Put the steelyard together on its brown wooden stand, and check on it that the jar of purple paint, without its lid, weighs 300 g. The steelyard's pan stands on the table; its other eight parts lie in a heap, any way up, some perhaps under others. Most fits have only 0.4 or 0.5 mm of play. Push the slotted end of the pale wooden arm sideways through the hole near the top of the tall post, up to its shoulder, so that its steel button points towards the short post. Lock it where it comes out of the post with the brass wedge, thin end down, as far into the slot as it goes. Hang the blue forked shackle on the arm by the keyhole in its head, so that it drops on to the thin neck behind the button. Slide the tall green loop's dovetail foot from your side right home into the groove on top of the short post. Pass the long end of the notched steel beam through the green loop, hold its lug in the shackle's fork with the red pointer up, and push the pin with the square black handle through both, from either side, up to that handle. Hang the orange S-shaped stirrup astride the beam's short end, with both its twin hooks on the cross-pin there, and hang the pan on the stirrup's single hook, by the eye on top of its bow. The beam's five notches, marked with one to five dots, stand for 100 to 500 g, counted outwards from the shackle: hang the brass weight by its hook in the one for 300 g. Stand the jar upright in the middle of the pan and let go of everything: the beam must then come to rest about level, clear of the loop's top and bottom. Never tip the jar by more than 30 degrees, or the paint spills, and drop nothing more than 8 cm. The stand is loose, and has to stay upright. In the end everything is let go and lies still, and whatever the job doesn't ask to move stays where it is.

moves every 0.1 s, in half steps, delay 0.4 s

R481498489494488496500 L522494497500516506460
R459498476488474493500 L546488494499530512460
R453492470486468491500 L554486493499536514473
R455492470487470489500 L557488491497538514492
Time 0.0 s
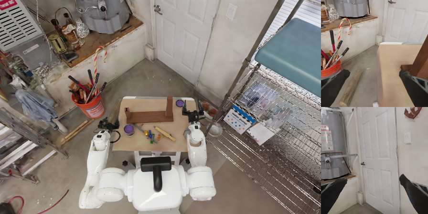C560 R560758414497489599600505504085e567784271 L415801395506545589600495496085e410774260

R455490470487470489500 L554488493497538514500
R453494470487470489500 L554484495499536514500
R455492472487470489500 L554488495499536514500
R455492472486470491500 L556488495499538514500
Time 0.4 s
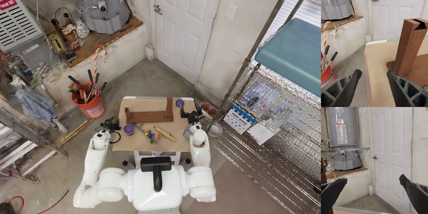C560 R552758410479498598598502521085e573782270 L424799394521547586597502476046e405770261

R455488472488470491500 L554490495499538514500
R455492472488468491500 L552494495499536514500
R455492472487468489500 L552496495499536514500
R455494474487470489500 L552498495499536514500
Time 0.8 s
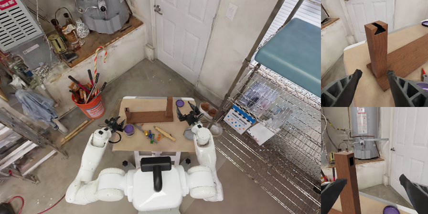C560 R542757404458510590591499542085e582778271 L435797393538551577586511451046e397763266

R453494474486470491500 L550498494499536514500
R453496472486470491500 L552500495499536512500
R475496485492482494500 L552500495499536512500
R494498498498496498500 L552500495499536514500
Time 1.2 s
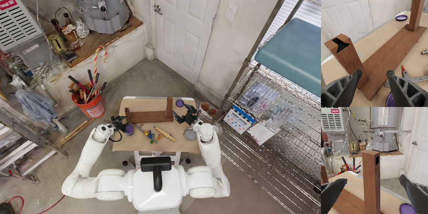C560 R532756397440522577579499562085e591774277 L447796391552556565569518429046e393759274

L554500495499536514500
Re516488499 L554502495499536512500
Re518486499 L554504495499538512500
R500504498 L554506497499538512500
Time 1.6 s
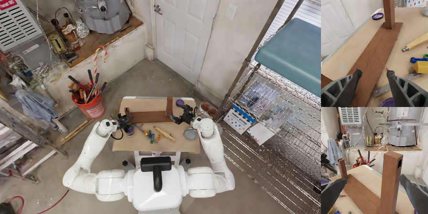C560 R525755393430530565568500574085e596769283 L457796389562562549546523414046e393757284

L554506497499536514500
L554508495499536514500
L554508495499536512500
L552512497497536512500
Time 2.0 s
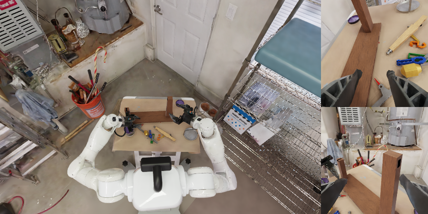C560 R526755393430530565568500573085e598768283 L468797387567568531519525405046e397757295

Re516486501 L552514495497536514500
Re516486501 L554514495499536514500
L550514496499534512500
L540512498500528510500e532472550
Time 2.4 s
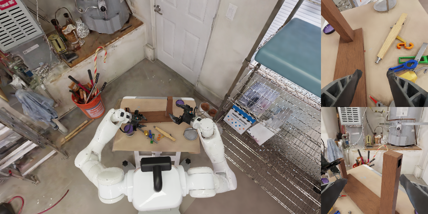C560 R525755393430530565568500573085e598768283 L479799386566574512490524404046e404756307

L530510497500522508500e522468541
L514508501500512506500
L514506499500510506500
Re514486501 L514506499500510506500
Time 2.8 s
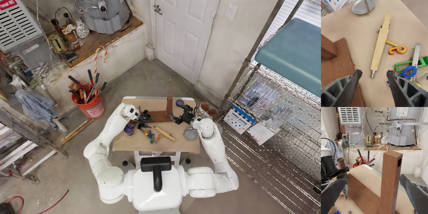C560 R525755393430530565568500573085e599766283 L490802384560580496465522409046e413754318

Re514486501 L518504499500512504500e513476523
L514504499500510504500e509472522
L510506500500510504500
L514506499500510504500
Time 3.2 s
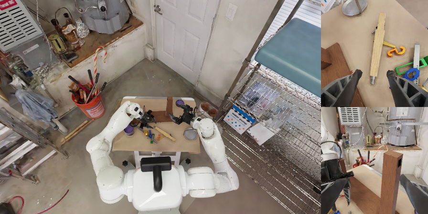C560 R525755393430530565568500573085e600766283 L494803384556582490455520413046e417750324

L512504499500508504500
L508500500500506502500e505482512
Le500484508
L496502504
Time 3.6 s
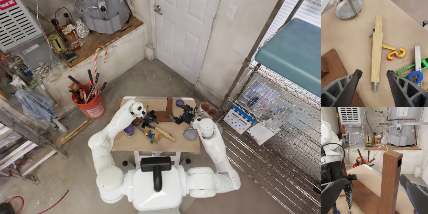C560 R525755393430530565568500573085e601765283 L497804383553584485448518417046e419747327

hold
hold
hold
L514520493502502496488
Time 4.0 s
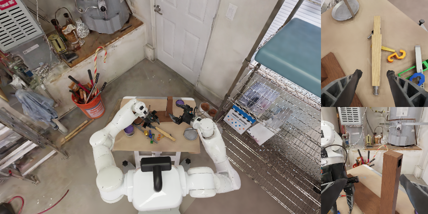C560 R525755393430530565568500573085e601764283 L498804383551584483445517418046e421745329

L529538485502504494488
L527540479500504496493
L525530483500502496500
L521526487e504502500
L521528485500504496500e506500502
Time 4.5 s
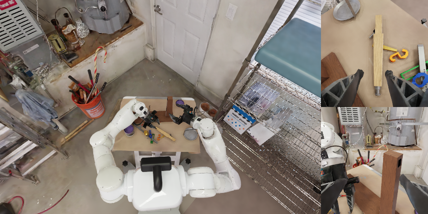C560 R525755393430530565568500573085e601764283 L500806383553584484445520419038e421746329

L515522489
L510516494
L512514495
L510516494
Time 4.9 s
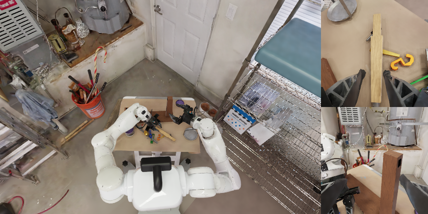C560 R525755393430530565568500573085e601764283 L504813380555582484445522420035e423748328

L510516494
L510516494
L508512494
L504508494
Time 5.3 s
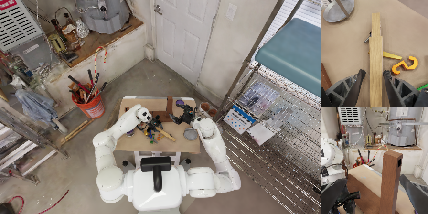C560 R525755393430530565568500573085e601764283 L506816379555582484444522420035e424749329

L502504496
L502504496
L502502498
L502502498
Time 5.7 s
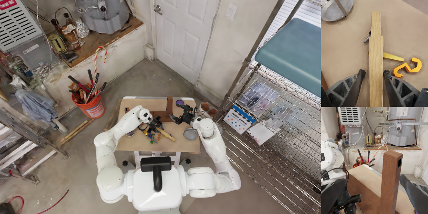C560 R525755393430530565568500573085e601764283 L508818379555582484444522420035e425750329

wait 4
L500500498500500500465
L500500498500500500465
L500500500500500500480
L500500500500500500480
L500500500500500500480
hold
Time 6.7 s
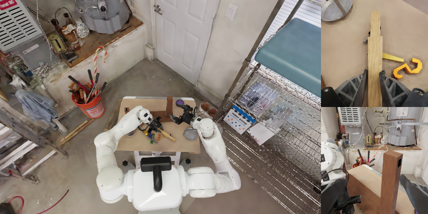C560 R525755393430530565568500573085e601764283 L508818378555582484444522420021e425750329

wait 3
L500486500
L500474500
L500462502
L502460504
L502462504
L502462504
L500474504
